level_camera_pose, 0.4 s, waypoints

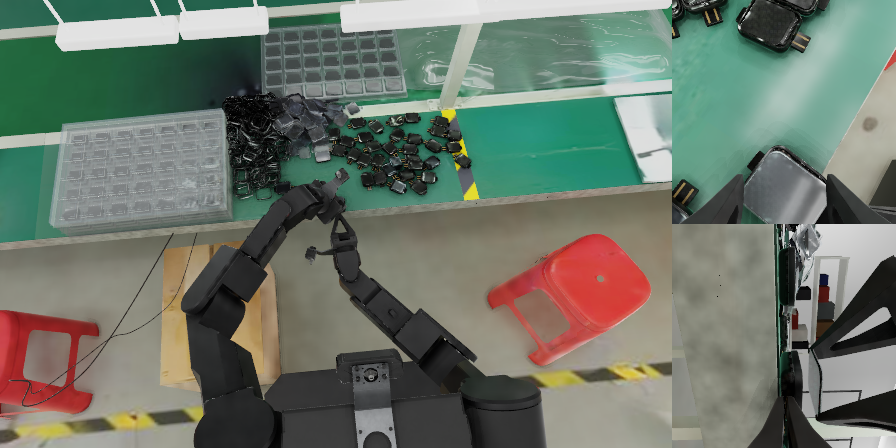R -9 1162 497, -16 0 99, 1 -100 0, 2. L -14 1130 532, 48 80 38, 62 0 -78, 44. Camera 1165, -1 92 38, 100 2 0
R498790374484500599501400500002 L497783383548580538562500422044

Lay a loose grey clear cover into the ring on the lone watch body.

R498790374484500599501400500000 L497784383548580537562500421039
